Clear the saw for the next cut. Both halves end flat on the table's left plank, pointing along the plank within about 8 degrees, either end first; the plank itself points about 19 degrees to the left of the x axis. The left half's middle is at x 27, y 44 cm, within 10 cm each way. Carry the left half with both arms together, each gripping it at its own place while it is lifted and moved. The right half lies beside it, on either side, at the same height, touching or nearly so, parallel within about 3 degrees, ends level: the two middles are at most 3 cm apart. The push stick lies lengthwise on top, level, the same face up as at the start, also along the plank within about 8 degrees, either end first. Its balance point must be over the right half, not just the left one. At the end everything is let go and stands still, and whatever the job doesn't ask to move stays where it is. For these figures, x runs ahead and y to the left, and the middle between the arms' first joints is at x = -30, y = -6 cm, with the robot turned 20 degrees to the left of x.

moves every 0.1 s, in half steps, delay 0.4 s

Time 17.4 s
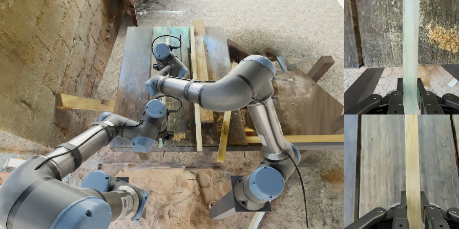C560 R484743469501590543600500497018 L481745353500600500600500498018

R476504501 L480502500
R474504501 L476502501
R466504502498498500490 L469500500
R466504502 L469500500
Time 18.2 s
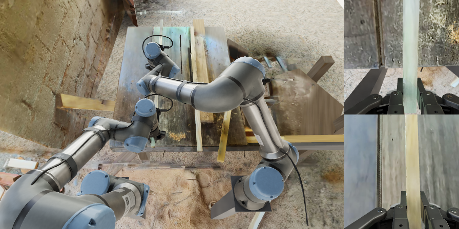C560 R473743469501591542600500498018 L472745353500600500600500499018

R476504501500498500490 L480502500
R474504501 L477502498
R466504502 L469500500
R466504502 L469502500
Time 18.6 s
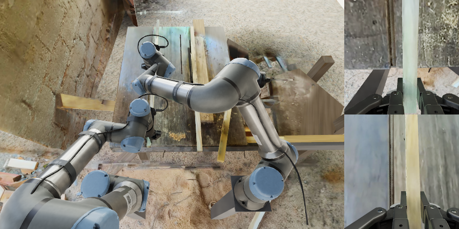C560 R467743470500591542600500499018 L466745354500600500600500499018

R468504502 L471502499
R466506502 L471502499
R466504502500498498490 L471502499500498500490
R476504502 L478502500
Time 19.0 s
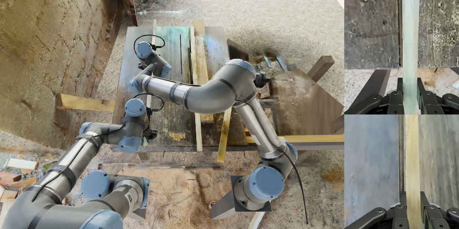C560 R463743470500591542600501500018 L462745354500600500600500500018

R478504500 L477504498
R476508501 L473504497
R465508500 L467504496
R467508500 L467504496
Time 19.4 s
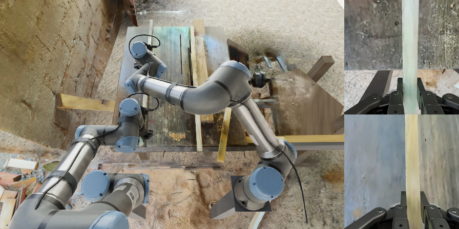C560 R457743470500591542600500500018 L457745354500600500600500500018

R478506500 L479504498
R480508500 L479506498
R476510501 L475508499
R467512500 L467510498
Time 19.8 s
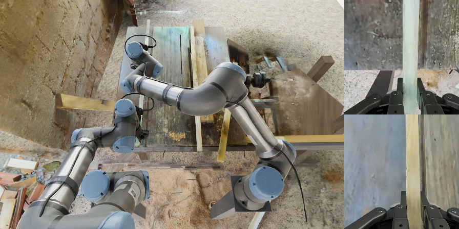C560 R451744470500591542600500501018 L451745354500600501600500500018

R476512501 L475510497
R478514500 L477512498
R476518501 L477516498
R472520501 L473518497
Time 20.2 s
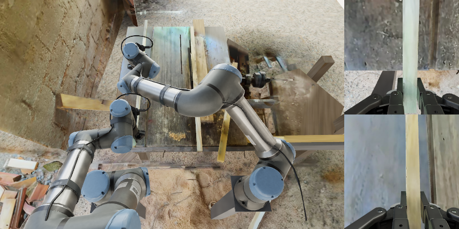C560 R446745470500591542600500501018 L447746354500600500600500500018

R476524501 L475522497
R480528500 L477526498
R482528501 L482526499
R484530501 L486528499
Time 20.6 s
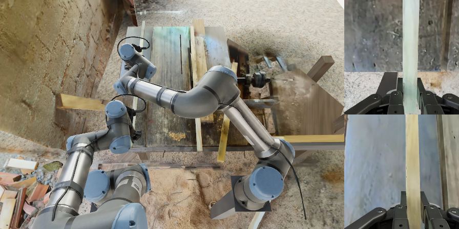C560 R442747470500591542600500501018 L443748354500600501600500500018

R486532501 L487528498
R490534500 L489530498
R494526501 L493524497
R498520500 L498518498
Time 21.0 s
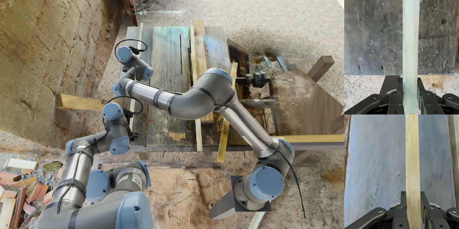C560 R438751470500591542600500501018 L439752354500600501600500500018

R500514500 L502512498
R500512500 L502508498
R500510500 L502506498
R500508500 L500504498
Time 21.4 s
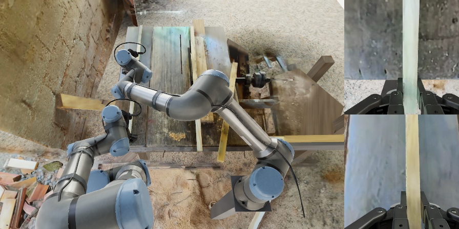C560 R437755470500591542600500501018 L438757354500600501600500500018

R500506500500500500538 L500504498498500500526
R500504500500500500538 L500502498498500500526
R500504500500500500538 L500502498498500500526
R502506500500500500529 L500500500500500500515
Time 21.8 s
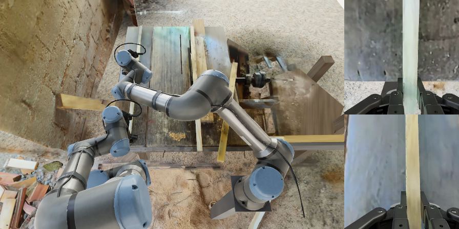C560 R437756470500591542600500501018 L438758354500600501600500501018

R502504500500500500517
R502504500500500500506
hold
hold
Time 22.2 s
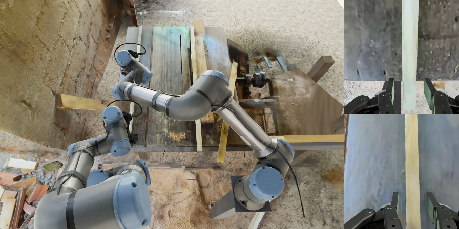C560 R437756470500591542600500501050 L438758354500600500600500501044

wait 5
R500498500 L500500500
L500498500
R500486500 L500486500
R500474500 L500474500
R498462500 L500466500
R496456501 L500466500
R498458500 L500466500
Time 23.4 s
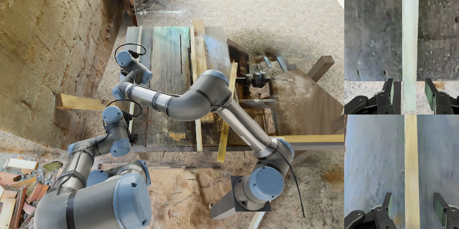C560 R437757470500591542600500501056 L438758354500600500600500501044

R498458500 L498464502
R498464500 L498470502
R496476501 L498482502
R498486500 L500494502
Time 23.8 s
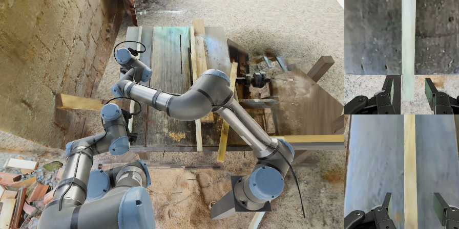C560 R437752470500591542600500501056 L438752353500600500600500501044

R496492501
R498494500
R498494500
R498494500
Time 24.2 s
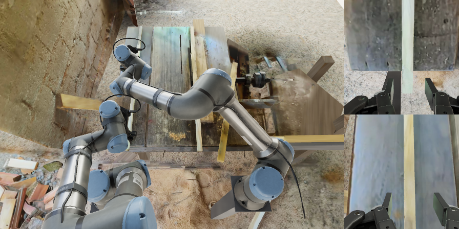C560 R437748470500591542600500500056 L438748354500600500600500501044

R498494500
R498494500
hold
hold
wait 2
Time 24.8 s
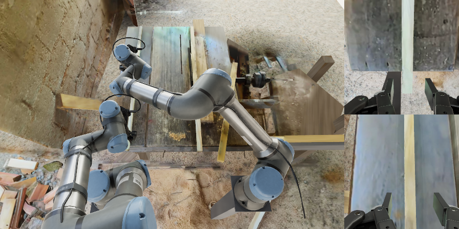C560 R437747470500591542600500500056 L438748354500600500600500501044

R511498502
R538494505498502498500
R581490511493504497500
R627486515489506496500
R667482511485506497500
R698478501483508497500
R725478484481510497500
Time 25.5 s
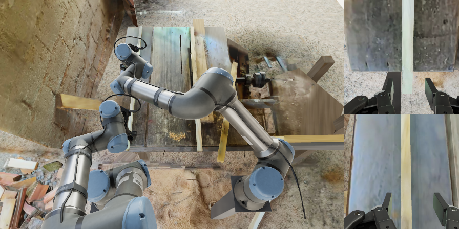C560 R441746471500591542600500500056 L438748354500600500600500501044

R746480464481512497500
R758484441480512500500
R761490418478512502500
R755496395478512504500
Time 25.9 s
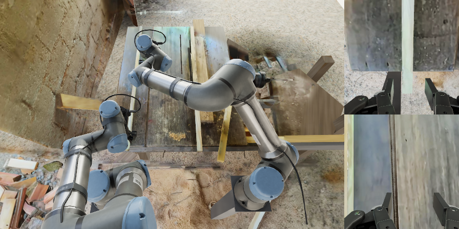C560 R471742472504594533600497495056 L438748354500600500600500501044

R743504373478512504500
R724510360481512506500
R700516352481512506500
R672518354485512507500
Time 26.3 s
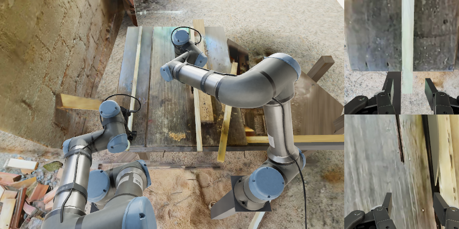C560 R523739458506598518599497487056 L438748354500600500600500501044

R641520362487510507500
R610520380489508506500
R578518408491506504500
R546514442494504501500
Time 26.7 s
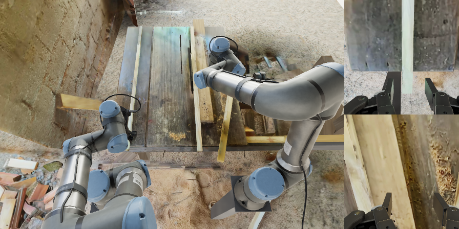C560 R561741432503600506598498480056 L438748354500600500600500501044

R521508474
R506504491
R502502498
R502504498
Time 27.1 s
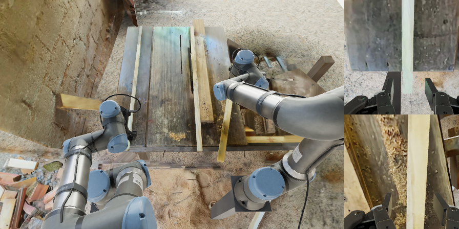C560 R577743414500600501597500476056 L438748354500600500600500501044

R502504498
R502504498
R502504498
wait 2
L499496504
L499486516
L501472538
L505458560
L509446582
L513438603
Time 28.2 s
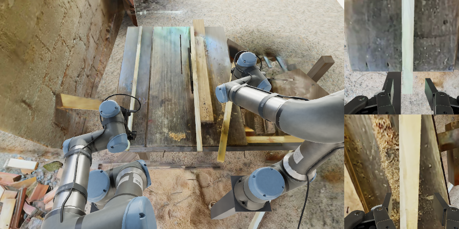C560 R578744413501600500597500476056 L437747355500600500600500501043

L523434622
L533436640
L547440654
L564450665
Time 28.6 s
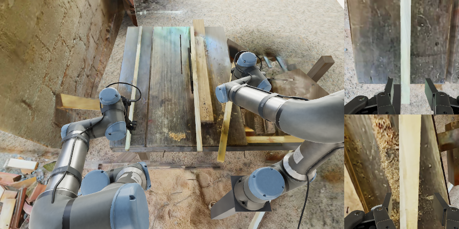C560 R578744413501600500597500476056 L439738369500600500600500501043

L581462670
L598476673
L615490670
L633506664
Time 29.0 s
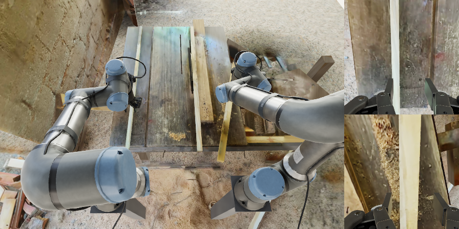C560 R578744413501600500597500476056 L445728392500600500600500501043

L647522652
L656536637
L663546620
L663556600
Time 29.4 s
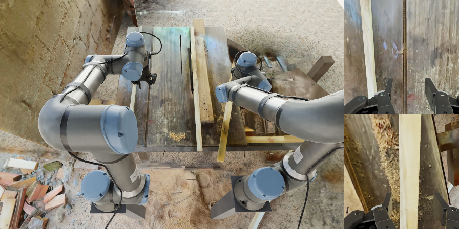C560 R578744413501600500597500476056 L467723428500600500600500501043

L660564580
L650566561
L637564545
L618560531
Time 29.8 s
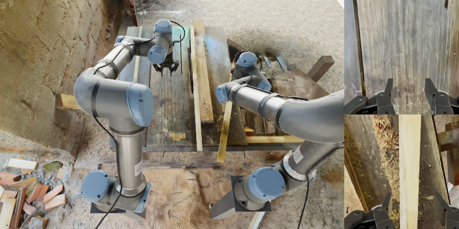C560 R578744413501600500597500476056 L496731451500600500600500501043

L597552520
L571540511
L544526506
L516514501
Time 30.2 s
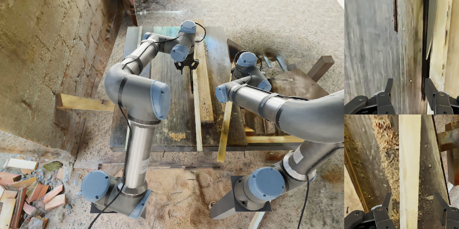C560 R578744413501600500597500476056 L522742461500600500600500501043

L504504499
hold
hold
hold
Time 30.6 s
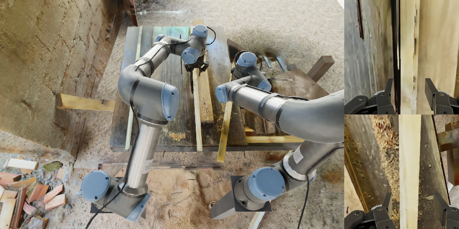C560 R578744413501600500597500476056 L531748462500600500600500501043

L500508498
L500516498
L500520498
L500520498
L500518498
L502516500
L502514500
